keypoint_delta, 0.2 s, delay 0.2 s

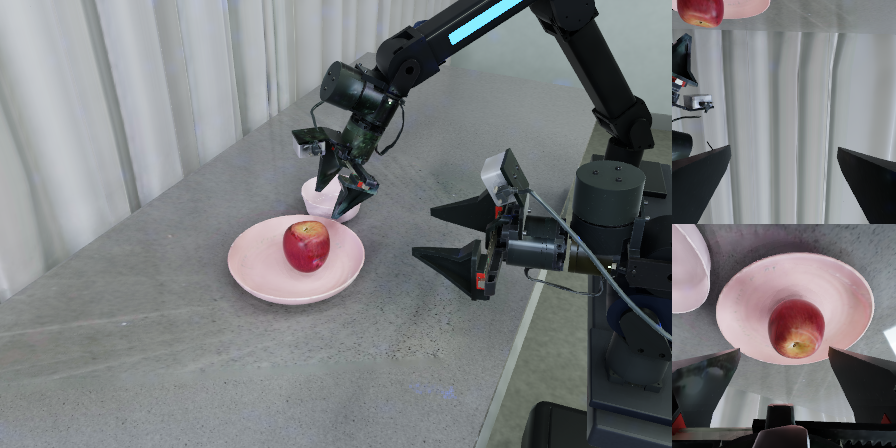R -11 508 794, -45 88 -15, 30 -1 -95, 84. L 110 393 542, -92 13 36, -36 0 -93, 85. Camera 628, 0 57 82, 100 0 0

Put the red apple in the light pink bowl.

R493508486497499507500501498
